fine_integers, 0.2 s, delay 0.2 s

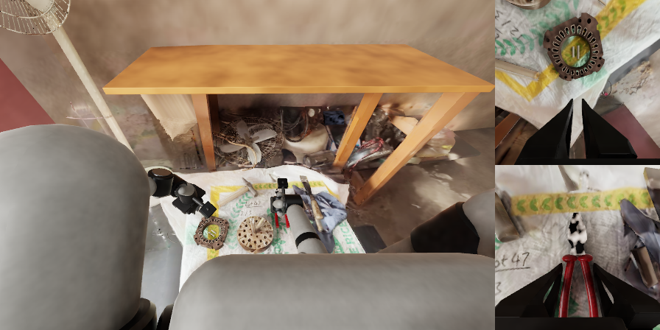R 530 -91 16, 52 -1 -85, -1 -100 1, 51. L 439 259 125, 1 0 -100, -82 58 -1, 13. Base. Camera 62 60 761, 70 -1 -72, -1 -100 0
53047,-9071,1588,30155,-196,8448,5065,43917,25851,12513,-14408,27811,-88,1347,0,0,0

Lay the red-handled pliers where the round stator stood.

53074,-9055,1583,30154,-181,8449,6578,43915,25853,12501,-14402,27808,-101,1343,-14,0,-4
